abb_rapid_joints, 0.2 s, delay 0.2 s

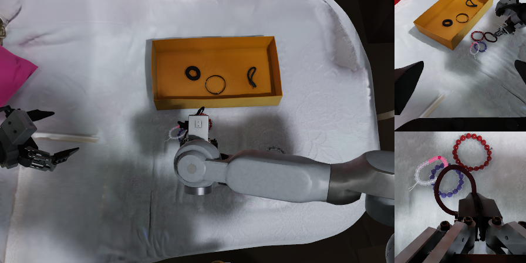R joints -14 76 -59 85 109 -5 74, 470 32 70, 45 -4 -89, -7 -100 1, 4. L joints 0 5 55 -106 -60 3 39, 422 313 317, 45 -65 -61, -82 -57 -1, 98. Camera 125 54 1104, 34 -2 -94, -5 -100 0
T_ROB_R: MoveAbsJ [-14.0,75.8,-59.0,84.9,108.6,-4.8,73.8], vmax, fine, tool0;
T_ROB_R: g_MoveTo 4.3;
T_ROB_L: MoveAbsJ [-0.3,5.3,55.2,-106.2,-59.6,2.9,38.8], vmax, fine, tool0;
T_ROB_L: g_MoveTo 98.3;

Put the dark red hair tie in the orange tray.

T_ROB_R: MoveAbsJ [-12.4,74.9,-57.8,88.2,109.9,-5.5,76.1], vmax, fine, tool0;
T_ROB_R: g_MoveTo 0.0;
T_ROB_L: g_MoveTo 98.4;
